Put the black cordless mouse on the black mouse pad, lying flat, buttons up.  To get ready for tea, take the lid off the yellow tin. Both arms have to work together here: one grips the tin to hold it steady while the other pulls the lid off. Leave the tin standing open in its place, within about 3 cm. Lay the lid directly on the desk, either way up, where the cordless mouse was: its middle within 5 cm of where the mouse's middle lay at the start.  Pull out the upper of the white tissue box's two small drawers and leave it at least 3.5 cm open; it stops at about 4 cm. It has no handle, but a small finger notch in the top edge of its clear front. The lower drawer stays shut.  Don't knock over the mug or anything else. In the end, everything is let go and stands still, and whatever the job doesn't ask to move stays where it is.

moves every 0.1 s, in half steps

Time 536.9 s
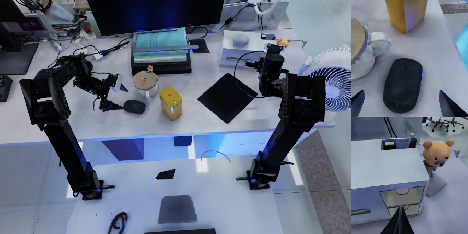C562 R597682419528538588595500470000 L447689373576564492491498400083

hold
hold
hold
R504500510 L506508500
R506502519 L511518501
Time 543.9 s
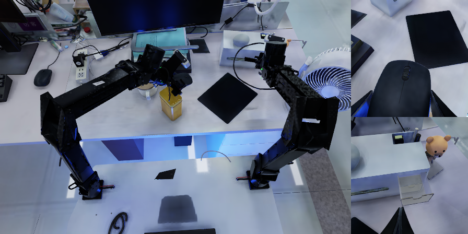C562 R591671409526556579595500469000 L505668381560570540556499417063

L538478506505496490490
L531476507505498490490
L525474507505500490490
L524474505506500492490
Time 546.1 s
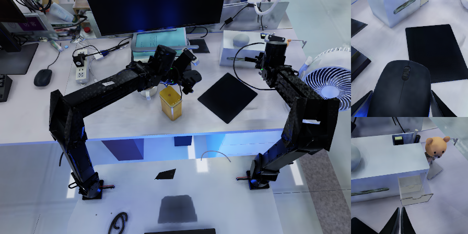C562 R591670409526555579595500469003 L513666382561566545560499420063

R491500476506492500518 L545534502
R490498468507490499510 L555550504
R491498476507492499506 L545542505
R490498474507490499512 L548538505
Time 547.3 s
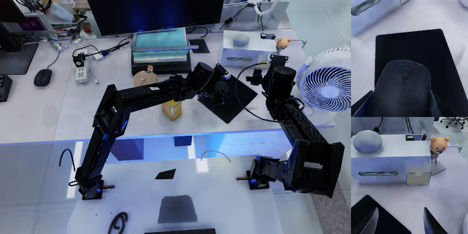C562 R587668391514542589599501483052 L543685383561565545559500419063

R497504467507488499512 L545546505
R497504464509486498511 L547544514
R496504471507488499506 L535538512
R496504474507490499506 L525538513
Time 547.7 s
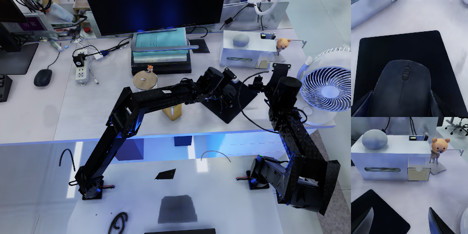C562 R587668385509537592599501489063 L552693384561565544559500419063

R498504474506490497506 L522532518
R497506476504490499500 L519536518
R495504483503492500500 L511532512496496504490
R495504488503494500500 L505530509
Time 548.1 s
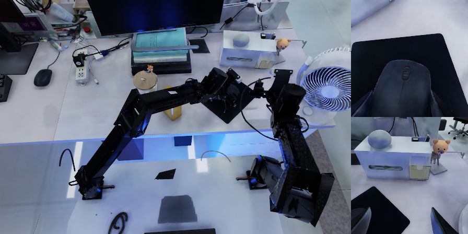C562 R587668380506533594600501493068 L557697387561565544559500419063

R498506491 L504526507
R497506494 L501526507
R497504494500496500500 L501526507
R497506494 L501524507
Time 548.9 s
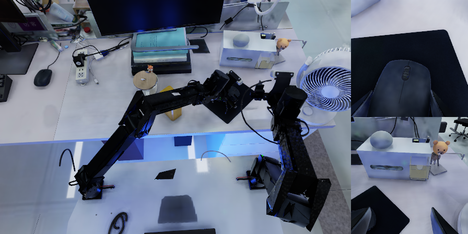C562 R587668379505531595600501495068 L558702388561566544559499419063

R497506500 L496510504
R497506500 L496510504
R497506500 L496510504
R499504499 L494508503
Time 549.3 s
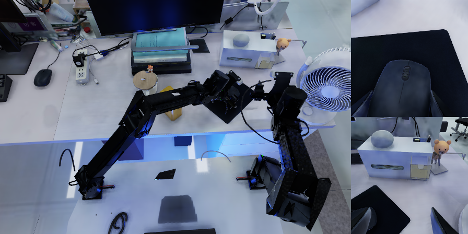C562 R587669379504532595600501495068 L558702388561566544559499420063

R499504499 L494508503
L496508501
L496506501
L496506501
L496506501
L497506500
L497506500
L497504500
L496504501
L496504501
L497504500
L497504500
L497504500
L497504500
L497504500
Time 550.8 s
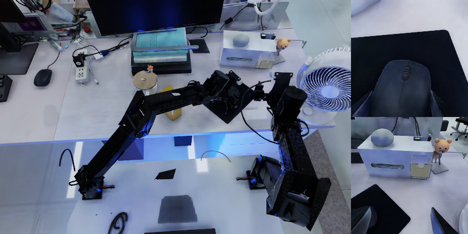C562 R587669379504532595600501496068 L558702388561566544560499420063

L497502500501500501518
L499500499501500501518
L501496499500502500513
L510484496500504494500
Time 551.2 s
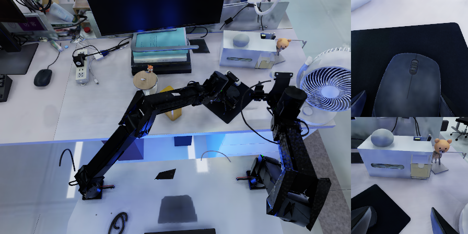C562 R587669379504532595600501496068 L556704389557568546562501421080

L510472491500506494500
L506462489500506494500
L495436483502506493500
L487412477500506492500
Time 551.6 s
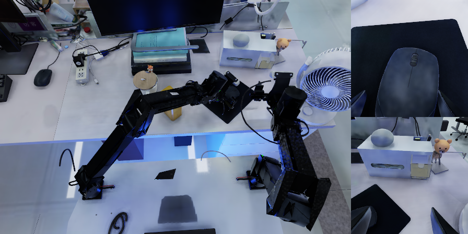C562 R587669379504532595600501496068 L553701387556569545562501421080

R492502500501496499500 L476406476503504489500
R483502499 L464416473503504489500
R480500499503494500500 L467432476503504492500
R475500499503492500500 L464432478503506489500
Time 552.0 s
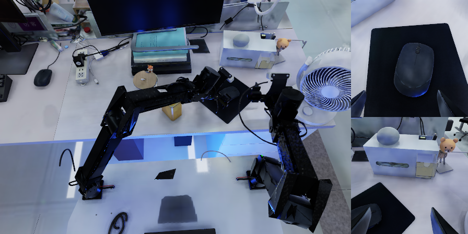C562 R584670378501532595600501499068 L545691383556568546563501422080

R463502498504490502500 L459432475505506487500
R455502498504488502500 L455432474505506487500
R472500499504494502500 L475442482505506487500
R465500497504492502500 L476446479505506487500
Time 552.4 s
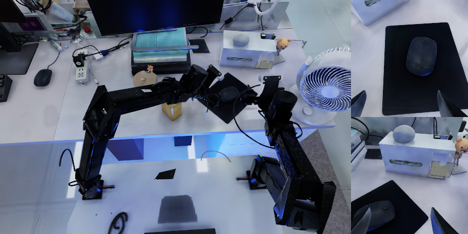C562 R576672377494532595600501506068 L534684380557567548564501423080

R451502496507488502500 L464446473505506487505
R436506496507484502500 L453436472505506487505
R460502498504490502500 L475442482505508487500
R462498500504492502500 L474448480506508489500
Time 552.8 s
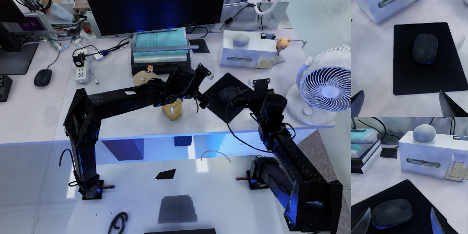C562 R567673376485530594599501515068 L526678377558564550564501423084

R449502498506488503500 L463454471505508490500
R438506494506484503500 L452444471505506487500
R460500498506490503500 L471450480505506487500
R460500498506492503500 L470460479505506490500
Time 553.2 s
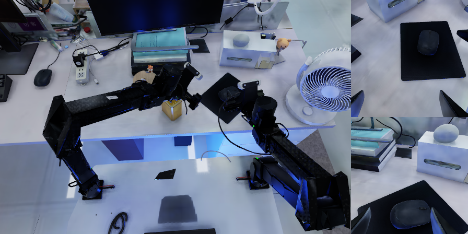C562 R556675375476528593597502525068 L515672373559563551565501424084

R449502498506488503500 L459466470503508492500
R436504496506484503500 L448462466503508489500
R460498498506492503500 L469468477503508489500
R462498497506492503500 L469474474505508490500
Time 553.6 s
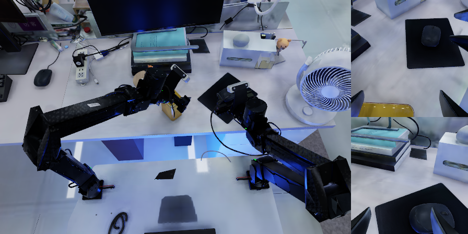C562 R546677374467527591594502534068 L504670368560561552565500424084

R453502496506490503500 L458474468505508490500
R441504492507484505500 L445468466506506489500
R461496495507490505500 L466472477505508490500
R462494491507490505500 L467476476503508492500
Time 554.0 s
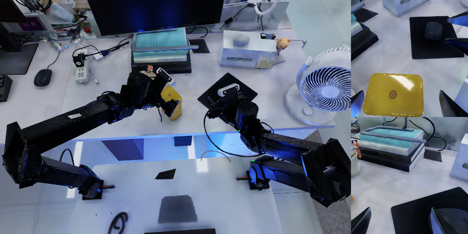C562 R537678372459525588591501542068 L494667364561558554566500425084

R453500484507488505500 L456476470503508492500
R446504479506484503500 L448474466503508492500
R442500472507482505500 L462476473503508492500
R441498465507480505500 L476480476502510493500
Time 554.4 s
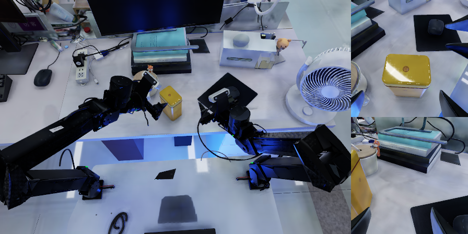C562 R528680368450523584586501551068 L484665361561557555566500425084

R453498469507486505500 L488482481503510494500
R456498470507486505500 L501484486503510494500
R455500468507486505500 L510488491503508494500
R456498470506486503500 L515488492500508494500
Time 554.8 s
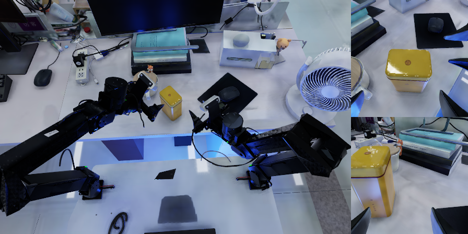C562 R517682360439520577578501562068 L481665359562557554566500425084

R475494485506492503500 L513484494502508493500
R481494488504494504500 L512484495502508493500
R477498486503492503500 L513484494502508493500
R477498483503492503500 L510484496503506494500
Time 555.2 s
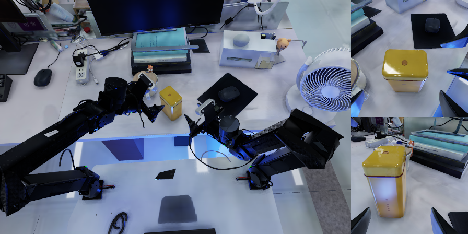C562 R512682357434519573575501567068 L482665358564556553564499423084

R481496488503494503500 L507486499503504497500
R485494492504496504500 L506492500
R490496495
R490494495504498502500
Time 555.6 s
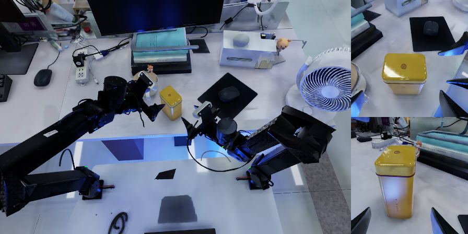C562 R510683355432518571572501569068 L482663359565555553563499423084

R489494494
R488496492501496501500
R492496497
R494496500
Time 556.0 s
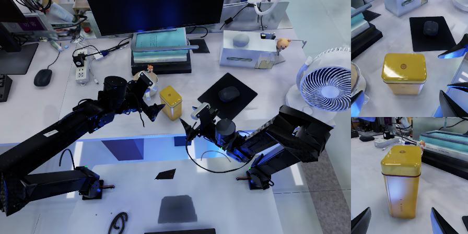C562 R508683354431518570571500570068 L482663359565555553563499423084

R497494500
R497494500
R497494500
R499494501
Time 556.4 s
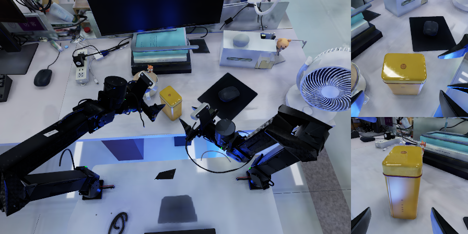C562 R508683354431517570571500570068 L482663359565555553563499423084

R499496501
hold
hold
hold
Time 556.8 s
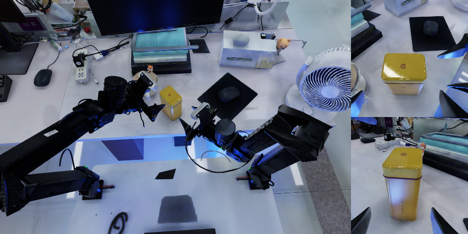C562 R508682354431516570571500570068 L482663359565555552563499423084

hold
R491502508501500501500 L501504501
R484504515503502503500 L503508503
R472504526506504503500 L504522504
R467502532507504505500 L504530504
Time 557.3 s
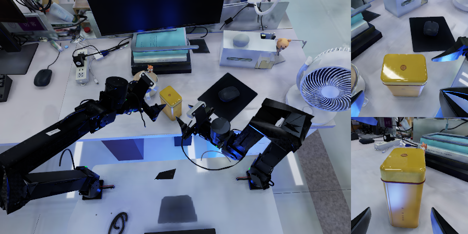C562 R503684357431515571572500570068 L483665359565555553563499423084

R479500524504504504500 L503526503
R486500518 L505524506
R486502518 L505528506501502499500
R487502515 L504528504
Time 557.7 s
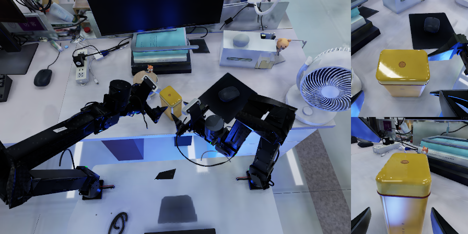C562 R499684360431512571572501570068 L484670360566555552563499422084

R490502512 L504520504
R494506511 L504516504
R494508511 L501520501
R492508510 L501520501
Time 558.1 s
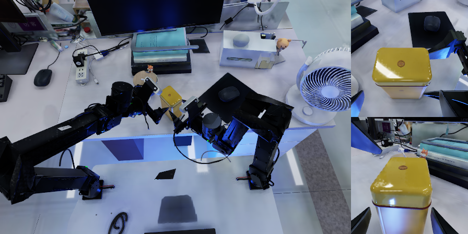C562 R497684363431511572572501569068 L485673361566554552562499422084

R494508505 L501514501
R494508505 L501512501
R491508508 L499514501
R494508505 L500514500
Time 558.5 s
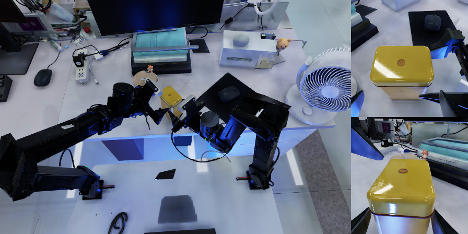C562 R496684364431512572572501569068 L485675361566554552562499422084

R500508503 L499510499
R501506499499500499475 L499506499
R501506499499500499475 L496506498
R501506499499500499486 L497504500
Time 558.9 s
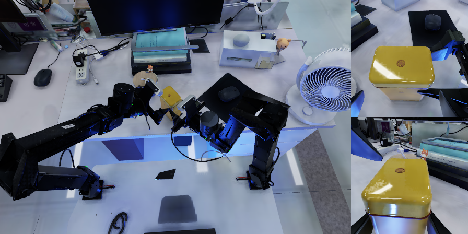C562 R496684365432512572573501569057 L486675361566554552562499422084

R501506499500500497487 L499504499
R501506499499500499487 L499504499
R501506499499500499487 L497504500
R501506499
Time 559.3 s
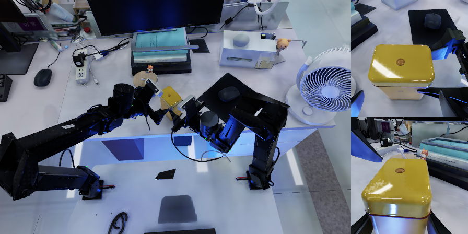C562 R496684365432511572573501569057 L485675361566554552562499422084

R501506499
R501504499
R501504499
R500504500
R500504500
R500504500
R501504499
R503504500
